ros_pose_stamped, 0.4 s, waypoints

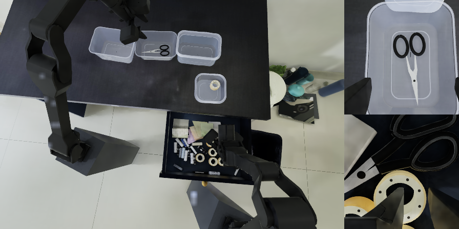R 272 -207 -126, 22 -9 -97, -33 -95 2, 18. L 498 267 144, 24 -42 -88, -91 -41 -6, 63. Camera 148 -13 675, 20 10 -98, 44 -90 0
right_pose: {position: {x: 0.2718, y: -0.2066, z: -0.1259}, orientation: {x: 0.979, y: -0.163, z: 0.115, w: 0.028}}
right_gripper: {position: 0.0185}
left_pose: {position: {x: 0.4980, y: 0.2673, z: 0.1441}, orientation: {x: 0.809, y: -0.534, z: 0.221, w: 0.111}}
left_gripper: {position: 0.0630}

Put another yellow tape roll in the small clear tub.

right_pose: {position: {x: 0.2722, y: -0.2064, z: -0.1257}, orientation: {x: 0.979, y: -0.163, z: 0.115, w: 0.028}}
right_gripper: {position: 0.0000}
left_pose: {position: {x: 0.4979, y: 0.2673, z: 0.1438}, orientation: {x: 0.809, y: -0.533, z: 0.221, w: 0.111}}
left_gripper: {position: 0.0633}
